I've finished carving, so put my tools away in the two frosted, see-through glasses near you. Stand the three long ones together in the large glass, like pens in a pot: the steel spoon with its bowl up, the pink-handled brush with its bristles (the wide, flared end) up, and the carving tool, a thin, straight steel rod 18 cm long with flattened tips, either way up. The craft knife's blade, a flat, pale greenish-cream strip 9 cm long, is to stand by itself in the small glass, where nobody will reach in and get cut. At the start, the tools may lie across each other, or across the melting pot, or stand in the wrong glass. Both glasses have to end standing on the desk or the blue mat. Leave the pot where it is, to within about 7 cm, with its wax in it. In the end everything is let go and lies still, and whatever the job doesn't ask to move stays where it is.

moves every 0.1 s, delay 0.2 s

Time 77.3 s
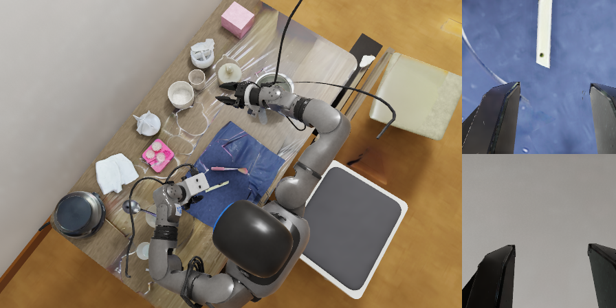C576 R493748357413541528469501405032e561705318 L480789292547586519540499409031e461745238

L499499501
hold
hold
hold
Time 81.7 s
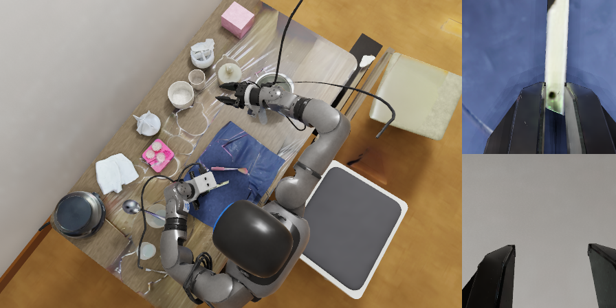C576 R493748357413541528469500405032e561705318 L485803296547586519539500408008e467751243

L496474497500504507493
L491471492500508512493
L488473488500510516493
L480475481500511519493
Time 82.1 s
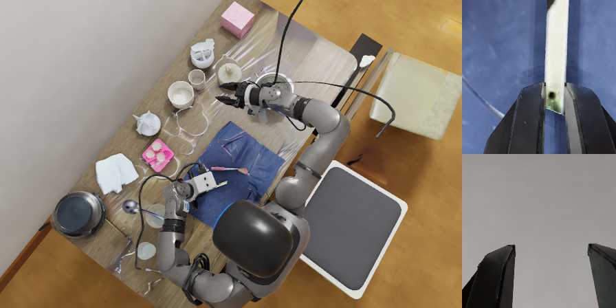C576 R493748357413541528469500405032e561705318 L483797295542589518537501407008e465748241

L478474478500512519493
L476475476500511518493
L476477476500510516493
L479481480500508513493
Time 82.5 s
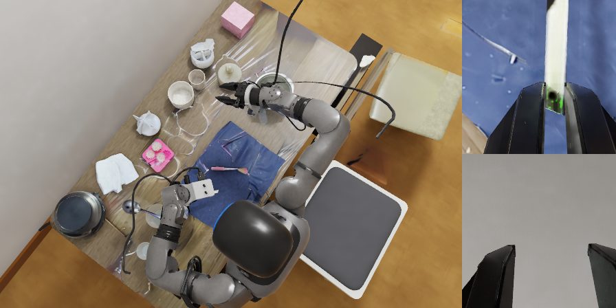C576 R493748357413541528469500405032e561705318 L475789288524596513524507403008e459741237

L479482480500509513493
L476481479500509513493
L475482478501509513493
L475482478501509513493e495476476
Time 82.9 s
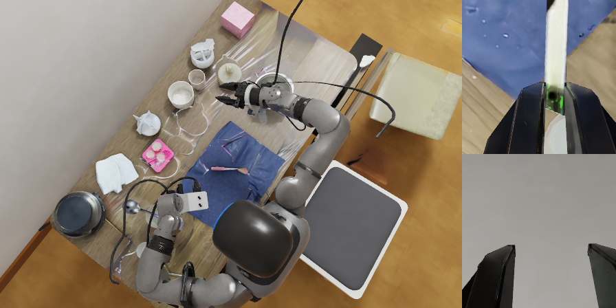C576 R493748357413541528469500405032e561705318 L467783280509599510514509401008e456735230

L473482477501509514493e497475474
L476484477500509513493
L477486476499509512493
L473484477500509514493
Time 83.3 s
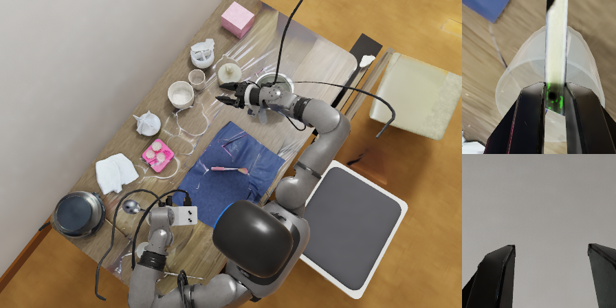C576 R493748357413541528469500405032e561705318 L457777271493599510503511401008e454727220

L474485479500508514493
L475487480500510515493
L474488479500509515493
L477489483500508513493
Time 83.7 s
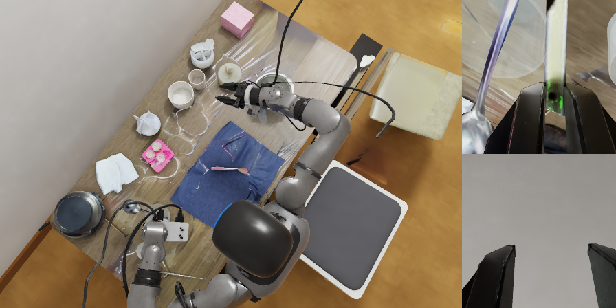C576 R493748357413541528469500405032e561705318 L448772262479597511493509401008e456722211

L480491485500508513493
L483493488500508513493
L484494488500506512493
L488497491500505509493
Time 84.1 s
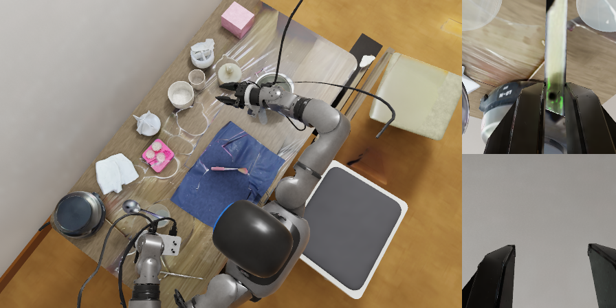C576 R493748357413541528469500405032e561705318 L440769256465593513482507402008e459719204

L489498491500505509493
L491500492499504508493
L492500493499504508493
L492500494499504508493
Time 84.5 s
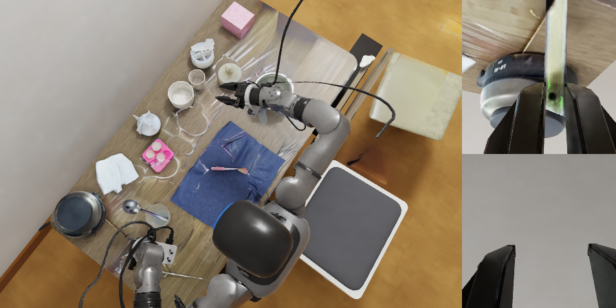C576 R493748357413541528469500405032e561705318 L437768252456588516474505403008e461718200

L492500494499503507493
L493501495500503507493
L493502495500502507493
L495501495500501505493
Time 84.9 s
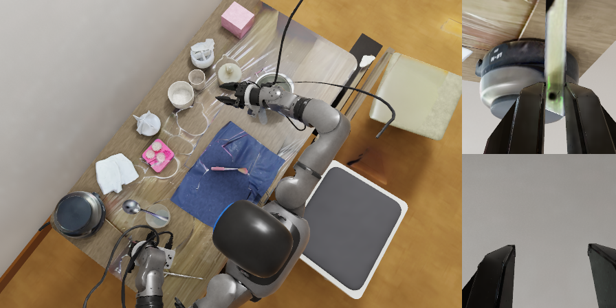C576 R493748357413541528469500405032e561705318 L435769251450585518469502405008e462718198

L496499497500500503493
L497499497
L497499497
L497499497
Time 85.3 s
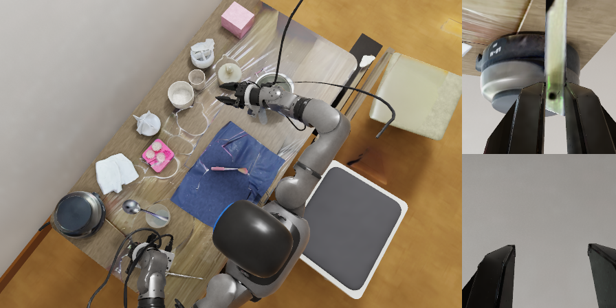C576 R493748357413541528469500405032e561705318 L434769250447582520467501406008e463718197

L497500497
L498500498
hold
hold
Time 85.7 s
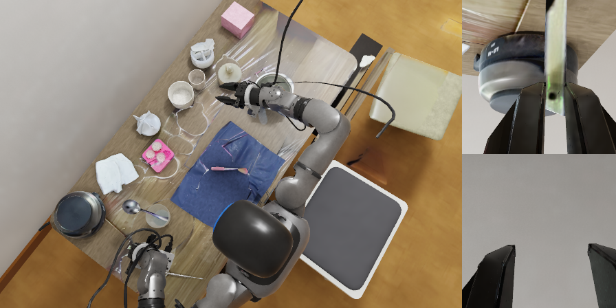C576 R493748357413541528469500405032e561705318 L434769250446582519467501406008e463718197

hold
L500509500
L502518499
L503525499
L503524500
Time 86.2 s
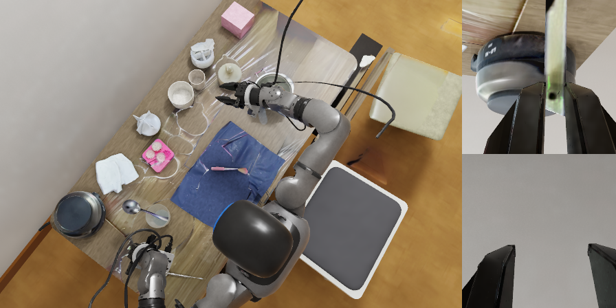C576 R493748357413541528469500405032e561705318 L434771249446582519468501405008e463718197

L502520501
L502516500
L502513500
L502511500
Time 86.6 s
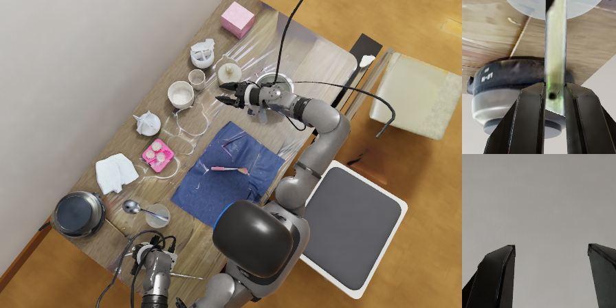C576 R493748357413541528469500405032e561705318 L434779249446582519468500405008e462722198

L502510500
L502510500
L503509500
L503509501
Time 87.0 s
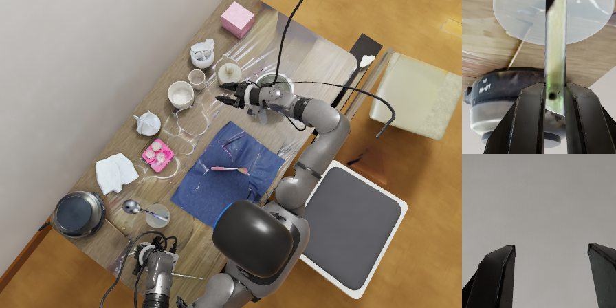C576 R493748357413541528469500405032e561705318 L435782249445582519468500405008e461724199

L502507500
L502505500
L502503500
L503502500
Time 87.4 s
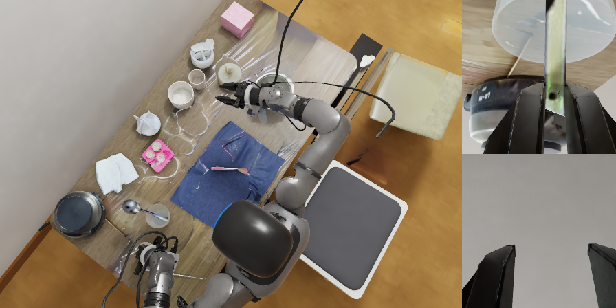C576 R493748357413541528469500405032e561705318 L435785249445582519468500405008e461725200

L503502501
L503502501
L502502501
hold
hold
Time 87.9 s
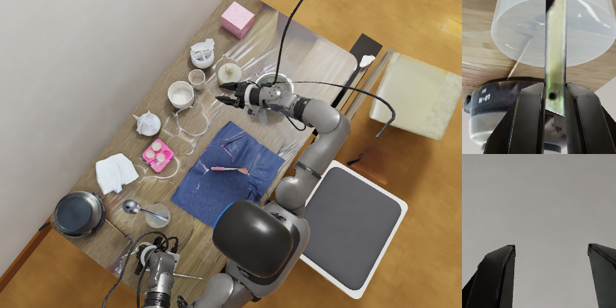C576 R493748357413541528469500405032e561705318 L435785249445582519468500405008e461725200

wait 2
L500500500500500500523
L501500500500500500523
L500500500500500500517
hold
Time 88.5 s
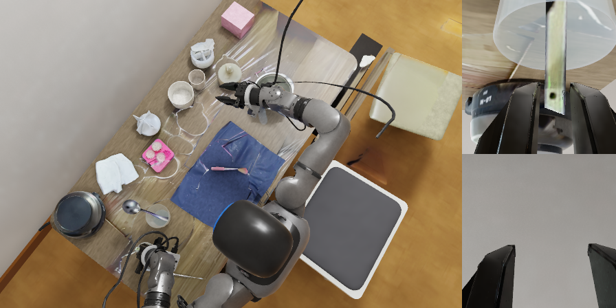C576 R493748357413541528469500405032e561705318 L435785249446582519468500405020e461725200

hold
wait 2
L502495499
L505490498
L512478497500500499500
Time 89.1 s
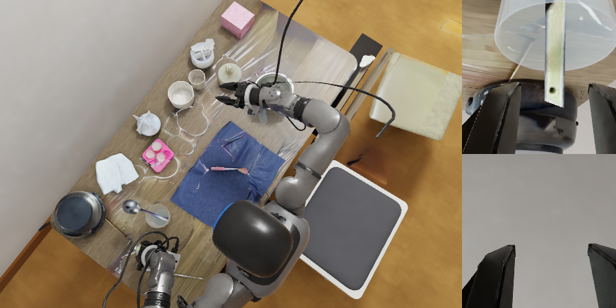C576 R493748357413541528469500405032e561705318 L435785249446582519468500405030e461725199

L517468496500500498500
L525467501500499492500
L530471507500499487500
L534482517500498483500
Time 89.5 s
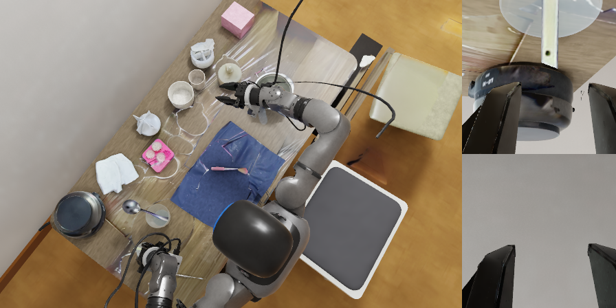C576 R493748357413541528469500405032e561705318 L439777248446582519468500405030e463721197

L534490522500497482500
L529496521500497485500
L526498521499496488500
L527500524499496489500
